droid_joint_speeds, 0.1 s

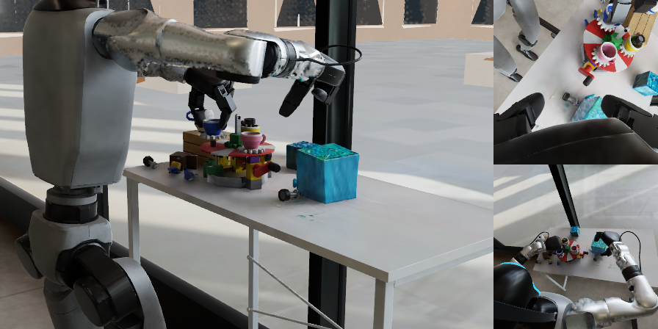R joints -43 -81 45 -4 21 0 3, 321 -171 198, -5 64 -77, 86 42 29, 64, tips -29 38 126, -31 113 119, -53 38 50. L joints -51 46 -45 14 40 -32 -11, 328 68 124, 0 0 -100, 20 -98 0, 42, tips 23 57 123, 26 106 126, 50 39 48. Camera -589 -1060 372, 65 72 -22, 74 -67 1

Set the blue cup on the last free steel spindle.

[0.00, 0.00, 0.00, 0.00, 0.00, 0.00, 0.00, 0.26, 0.000, 0.000, 0.000, 0.000, 0.000, 0.000, 0.000, 0.000, 0.000, -0.01, 0.00, 0.00, 0.03, 0.00, -0.03, 0.02, 1.00, 0.000, 0.000, 0.000, 0.000, 0.000, 0.000, 0.000, 0.000, 0.000]
